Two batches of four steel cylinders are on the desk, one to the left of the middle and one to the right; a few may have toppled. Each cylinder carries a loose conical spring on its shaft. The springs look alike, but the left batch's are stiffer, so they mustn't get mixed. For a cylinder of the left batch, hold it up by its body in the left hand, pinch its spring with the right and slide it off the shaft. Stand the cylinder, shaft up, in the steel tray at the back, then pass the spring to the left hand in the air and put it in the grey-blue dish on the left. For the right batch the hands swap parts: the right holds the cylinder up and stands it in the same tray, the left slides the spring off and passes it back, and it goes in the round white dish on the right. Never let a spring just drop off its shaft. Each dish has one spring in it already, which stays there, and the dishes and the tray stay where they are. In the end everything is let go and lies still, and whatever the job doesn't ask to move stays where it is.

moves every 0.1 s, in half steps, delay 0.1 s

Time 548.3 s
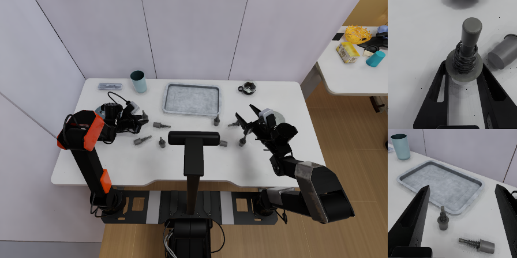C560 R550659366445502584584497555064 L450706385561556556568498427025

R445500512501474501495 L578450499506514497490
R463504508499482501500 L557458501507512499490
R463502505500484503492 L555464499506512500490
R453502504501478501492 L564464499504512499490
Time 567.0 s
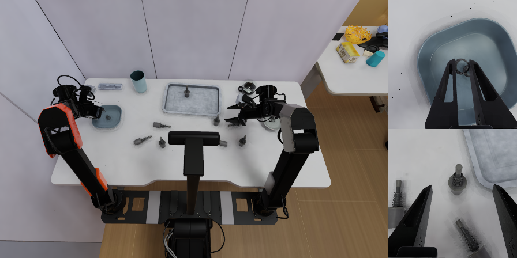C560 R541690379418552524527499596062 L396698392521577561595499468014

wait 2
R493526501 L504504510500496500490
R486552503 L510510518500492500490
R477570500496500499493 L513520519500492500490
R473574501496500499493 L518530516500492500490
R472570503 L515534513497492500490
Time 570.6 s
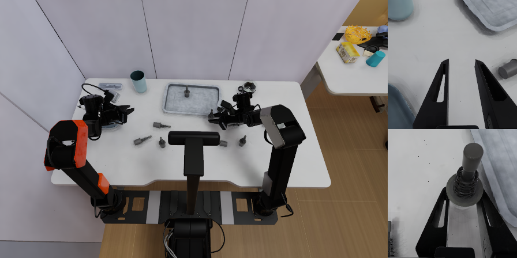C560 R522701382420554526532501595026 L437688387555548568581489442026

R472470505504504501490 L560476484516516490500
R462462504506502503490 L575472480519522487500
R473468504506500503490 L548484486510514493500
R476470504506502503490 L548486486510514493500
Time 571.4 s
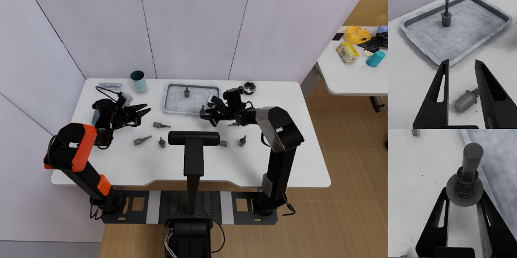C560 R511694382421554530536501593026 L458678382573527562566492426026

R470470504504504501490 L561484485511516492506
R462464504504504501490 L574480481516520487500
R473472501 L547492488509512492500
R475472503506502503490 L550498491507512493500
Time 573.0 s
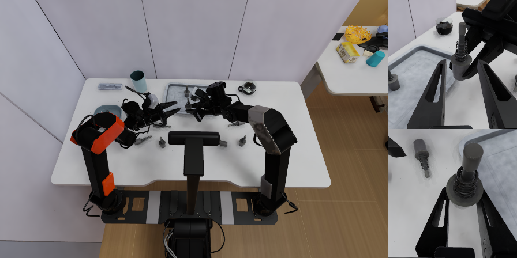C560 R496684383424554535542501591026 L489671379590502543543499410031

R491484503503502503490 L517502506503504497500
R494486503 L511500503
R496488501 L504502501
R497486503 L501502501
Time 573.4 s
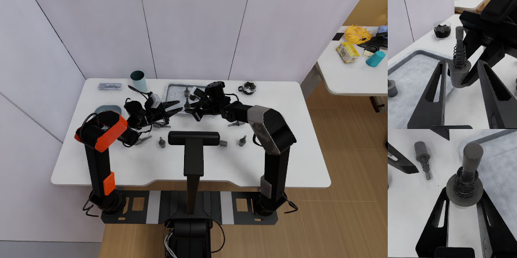C560 R496684383424555535543501590026 L491672380591500542542500409031

R497488503
R497488503
R499490501
R499494501
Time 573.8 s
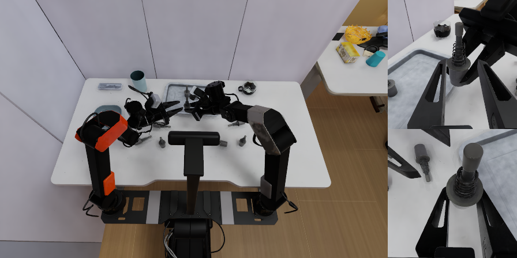C560 R495683383424553536543501590026 L491672380591500542542500409031

hold
hold
hold
L513504507
L525510514
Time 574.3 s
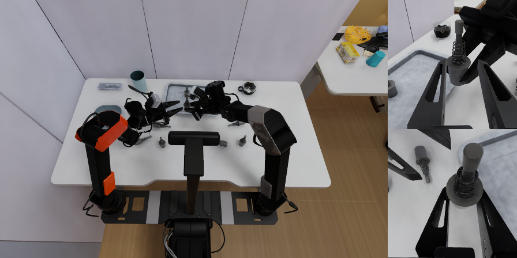C560 R495682383423553536543500590026 L492672380591500541541500409031

L535514516
L535516516
L530512513
L523510509
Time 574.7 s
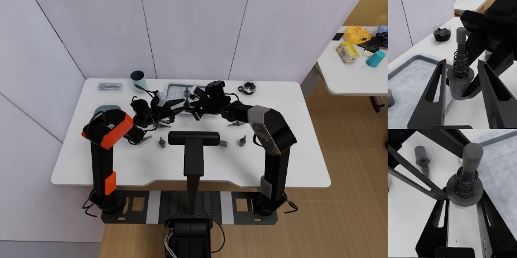C560 R495682383423553536543500590026 L498673383591499541541501409031

L513506504499500501477
L504504501499500501477
L501504501499498501487
L500502500499498501491
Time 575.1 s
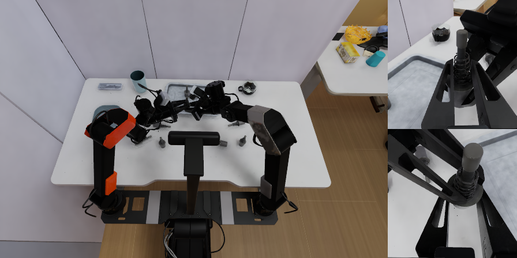C560 R495682383424553536543500590026 L499673384591499541541500409017

L500502500499500501492
L500502500501500501492
L500488500
L500472500
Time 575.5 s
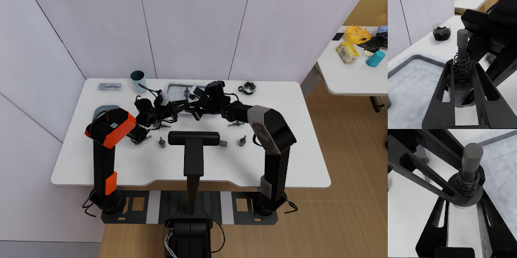C560 R495683384424553537544500590026 L500674384591500542542500409017

L501452499
L500430497
R500502497 L500412497506500497490
R500508494 L500404497507500496490
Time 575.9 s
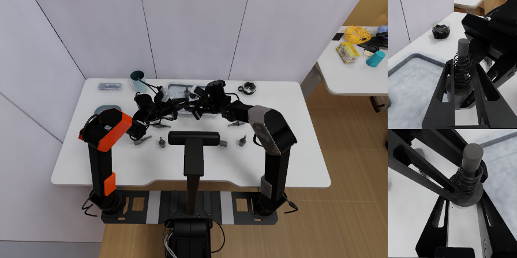C560 R495681384423552538544500590026 L500667384591504541541497409017

R508510511 L489426491507500496490
R518512533 L478452486507500496490
R528514560501508499490 L473480487
R535520573501516499490 L473490493
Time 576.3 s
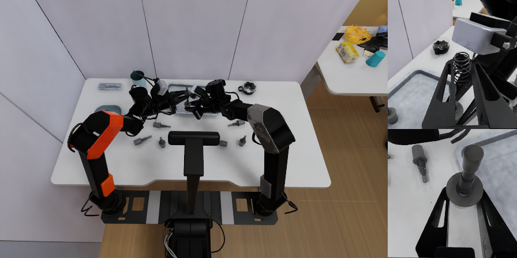C560 R497684388424554537544501590026 L498656382591500541541500409017

R532520567500516500490 L476494495
R530524565501516501490 L479494496
R529524570503518500490 L480496497
R532528572501518499490 L483496497
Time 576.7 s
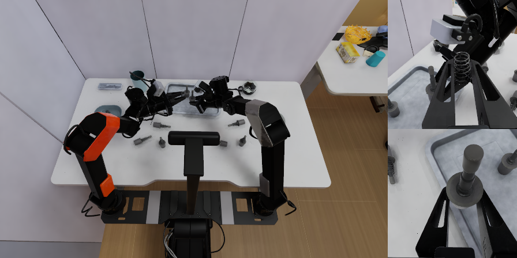C560 R502690400428554544552501585026 L495657381591501541541499409017

R522516548501512501490 L486496500
R522516548501512501490 L489498500
R525522557503516500490 L489498500
R529530570503518500490 L490500498
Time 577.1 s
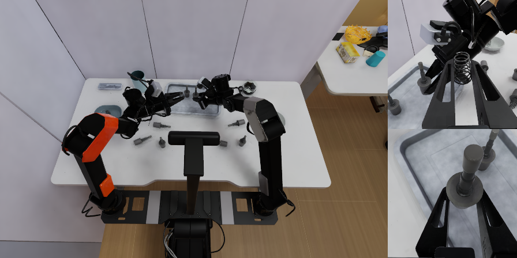C560 R506694409432554550559500581026 L494657381591501541541500409017

R525522548500512500490 L492498500
R519526545500512500490 L493500501
R518532553503516500490 L493502501
R519540557503516500490 L493504501
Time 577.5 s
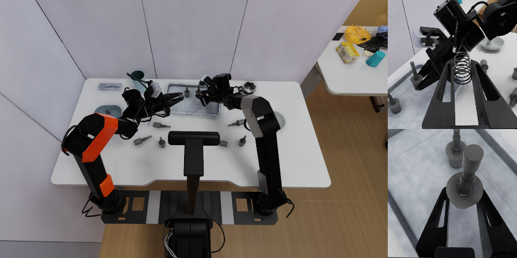C560 R509700419436554555565500576026 L493657380591500541541500409017

R516548545500514500490 L497506503
R511548534500512500490 L500508503
R503532520503508500490 L504510504500496500490
R500518514 L506514503
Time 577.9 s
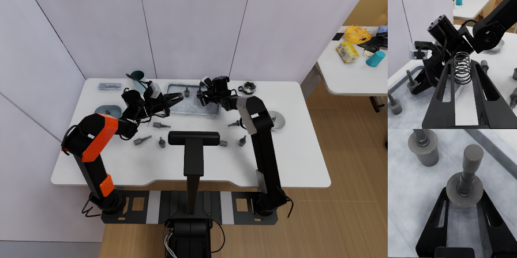C560 R511711425441555559571501571026 L493657381591499542542501409017

R499504507501502501518 L510518502499496501490
R501498504501502501518 L511520503
R509486497500502500512 L516522502500498500490
R517474489 L517524503500496500490
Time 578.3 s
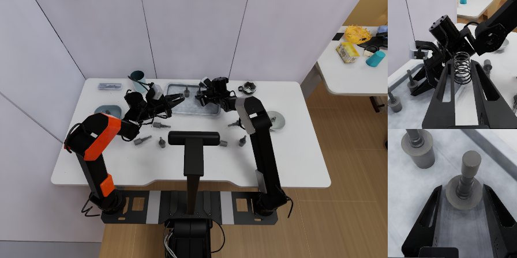C560 R511710426441554560571500570042 L495660381589499545545501411017

R524450482497504497500 L518528502499496501490
R527440476494506494500 L518528502499496501490
R524442482496506496500 L516524502
R517440483494506494500 L516524502499498501490
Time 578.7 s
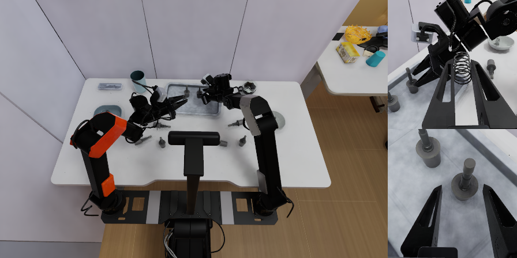C560 R514700421443556559572500569042 L498664382588499547547500412017

R513434482492508494500 L516522502499496501490
R509428480492508494500 L516522502
R503448489 L511516500
R503454480499504496496 L511516503500498500490
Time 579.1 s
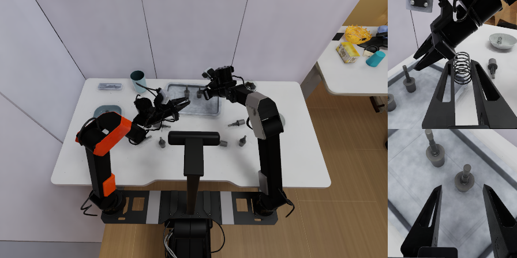C560 R515687418447560559575501567042 L500667382587500549549499413017

R506458463493506493500 L513516504500496500490
R502448451490506493500 L517520503500496500490
R500456472497504497500 L511518500
R502460467497504497500 L513516502499498501490
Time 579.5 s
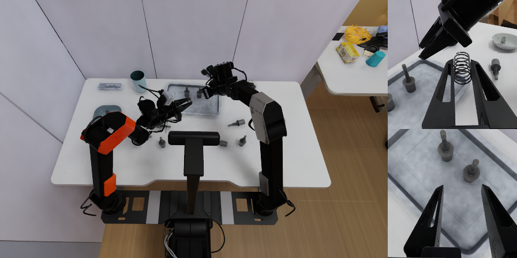C560 R515678411450564558576500565039 L502669383586499551551500414017

R506468455492508494500 L516516504
R502460439489506491500 L518516504501496501490
R499464462496504496500 L513514504
R499464462499504496494 L514510503
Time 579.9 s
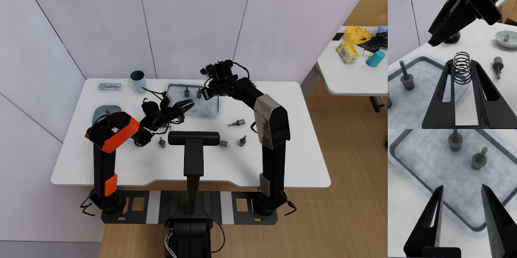C560 R515672402454569556578501562039 L505672384585500553553500415017

R502470453493506493494 L515508507500498500490
R496470445492504494500 L517508509
R498468460497504497500 L514508506500498500490
R492482469497504497500 L513506507
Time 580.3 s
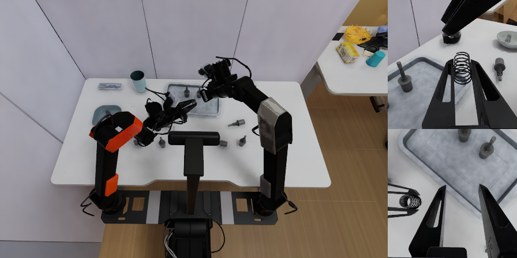C560 R514667393459573555580501559033 L507673385584500554554500416017

R485496476496504496500 L511504506500498500490
R480504477496502496500 L511502506
R485504481496502496500 L510502504500498500490
R489504486 L507502504
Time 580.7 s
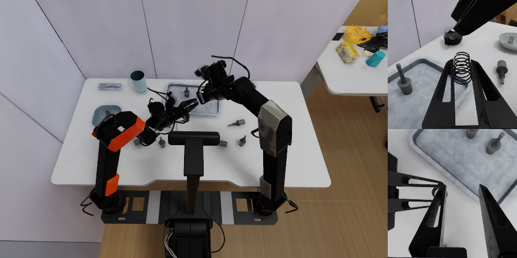C560 R511665388461574554581501558033 L509673386583499556556500417017

R492502489 L506504503
R493504490497504497500 L506504503
R494504489497504497500 L506502503499498501490
R493502490 L506502503
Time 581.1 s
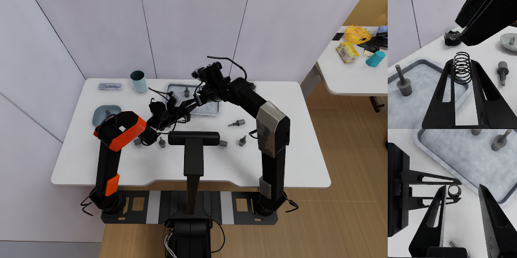C560 R508665386462575554582501557033 L510673387583500556556499417017

R496502493499502496500 L504500501
R500502497
R503504500
R506506503
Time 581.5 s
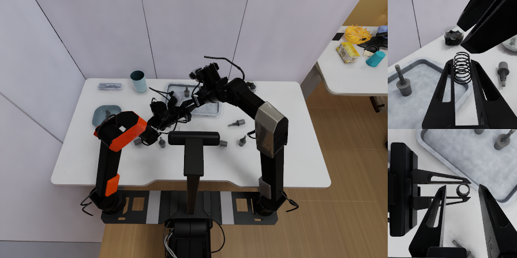C560 R507665385462575554582500557033 L510673387583500556556499417017

R506504503
R504502501
R503504500
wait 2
R503518506
R501534510
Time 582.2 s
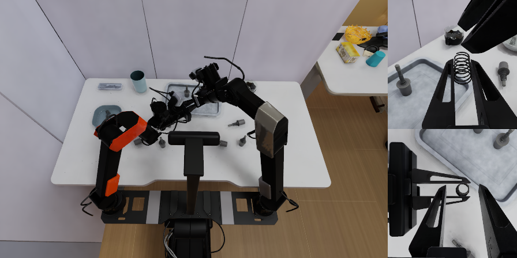C560 R508666385463576554583500556033 L510673387583500556556499417017

R500538508497500500493
R499530504500498500492
R497514503501498501478
R499506499500500500482
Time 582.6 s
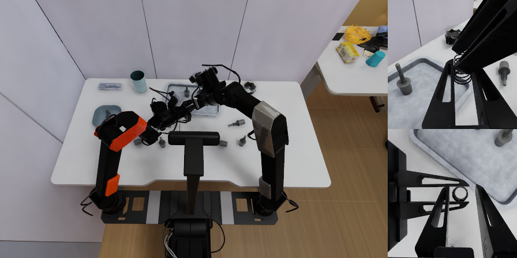C560 R508673386464577553583500557017 L510674387582502557557499418017

R500498500500500500492 L500494500
R500498500500500500494 L500496500
R500500500500500500494
R500498500500500500494
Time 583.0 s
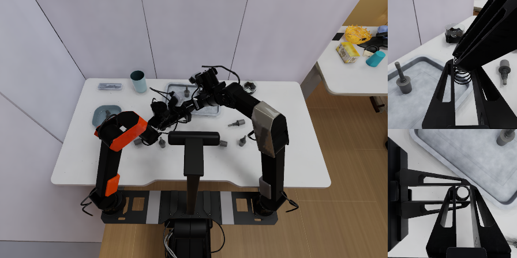C560 R508673386463577553582500557014 L510674387582501557557499418017

L500498500501500499514
L500498500501500499514
L500500500500500500510
hold
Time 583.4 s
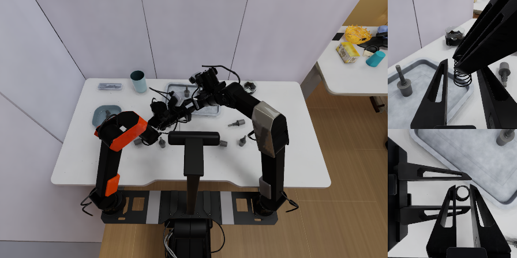C560 R508672386464577553582500557014 L510673387582500557557500418029

hold
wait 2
R508490500 L490502493
R518478499 L479502484
R545484498503508500490 L466504477499500504500
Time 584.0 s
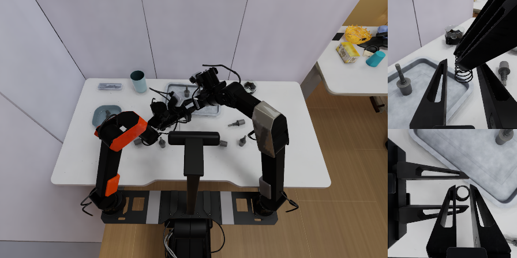C560 R509671386465577553583500556014 L509675386583501556556499417029

R565492495504514501490 L458496474499500504500
R564502494501516501490 L461492480500500503500
R564512494501518501490 L458494480499500507508
R568516492503520500490 L455500474494502511508
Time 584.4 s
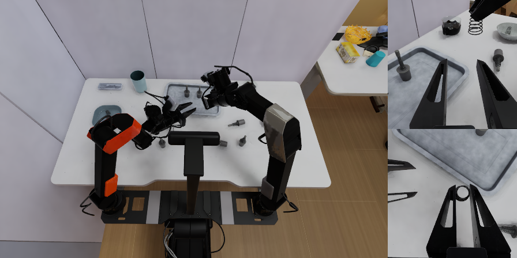C560 R521670386469575558588500547014 L503676381584506555555500416032

R576522490501522499490 L449500471493502513500
R550512493501514501490 L462492481497500508500
R550512493501514501490 L462492481499500507506
R561518494501518501490 L458498474496502510506
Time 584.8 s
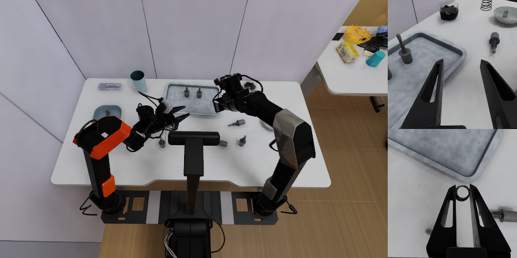C560 R532673385476574562593500537014 L497677376584515552552501415039

R575526491500522500490 L452504471493502513500
R550514493503516500490 L465494481496500507500
R550512493503516500490 L465494481497500508506
R558516494501518501490 L459502476496502513506
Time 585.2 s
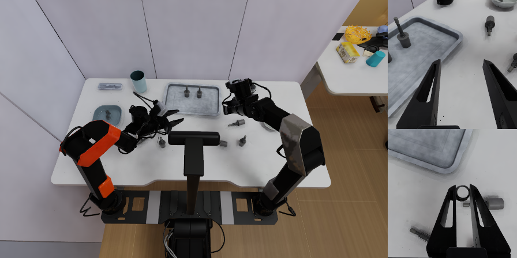C560 R544676383484574565597500525014 L490679371584524549550501414044

R576520492501522501490 L451504470493502513500
R551514495503516500490 L465494481497500506500
R550514493501516499490 L465496481499500507506
R558516494501518501490 L459504476496502510506
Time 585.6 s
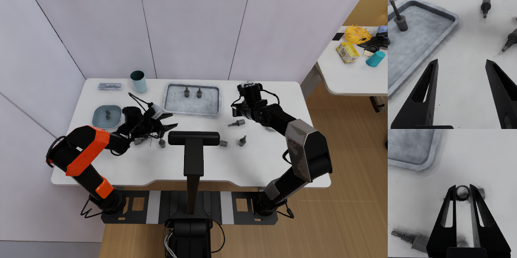C560 R555679382492573568599499513014 L484681366583532546548501412050

R575520491501522501490 L452508471493502513500
R550514493501516501490 L466498483497498508500
R550514493501516501490 L466496483497498508506
R559516495503518500490 L461502474496502510506
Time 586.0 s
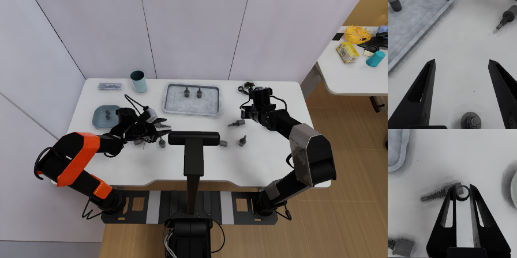C560 R567682381500573569600500500014 L477684360581542542546501411056

R575520491503522500490 L452504471493502513500
R548514492501514501490 L466496485499500507500
R548516492501514501490 L468498484499500507500
R558520496503518500490 L462506476497502511500
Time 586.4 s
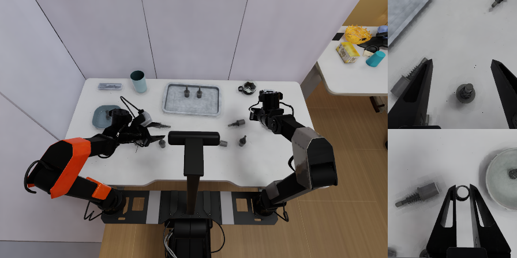C560 R578685380508572569599500488014 L471686355579549537543500410059

R568524492503522500490 L458508474493500513500
R547518493501514501490 L469500486496498507500
R533522496500510500490 L477502491499498504500
R527524502500510500490 L480508491
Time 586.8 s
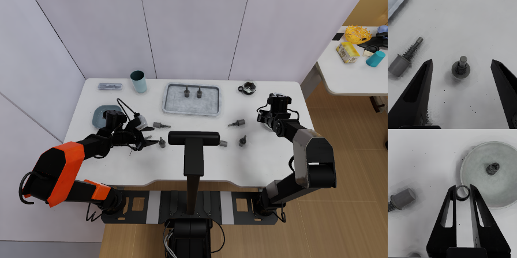C560 R589689379516571569597501477014 L465687351575556534542500409059

R523528500500508500490 L483512491499498504500
R520526500500506500490 L486512491
R514520500500506500490 L489510494500500503500
R511516500 L489508494
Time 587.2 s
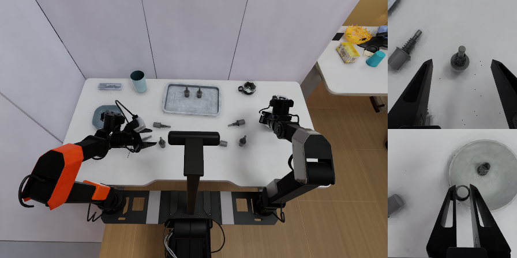C560 R593693380519571568596501472014 L463689350575557534541501409059

R511514500500504500490 L490508496499498501500
R511514500 L490508496
R510514502501504501490 L490508496497500503500
R508514500 L490506496
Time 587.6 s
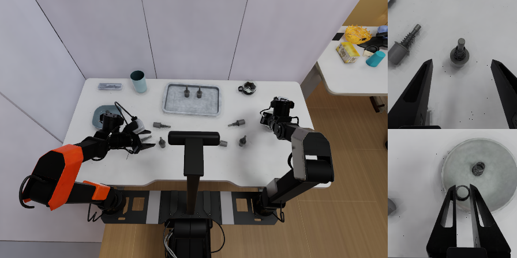C560 R595695380521570568595501469014 L461691348574559533541500409059

R504508499 L494504500
R500504500
hold
hold
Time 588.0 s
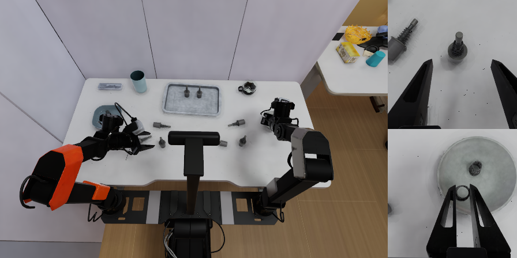C560 R596696380522570568595501468014 L461691348574559532541499409059

R503502511 L506524506
R505506523 L514548509
R510514530 L523570509496500501494
R511518531 L530580507494502503494
R511520528 L530578505493502501500
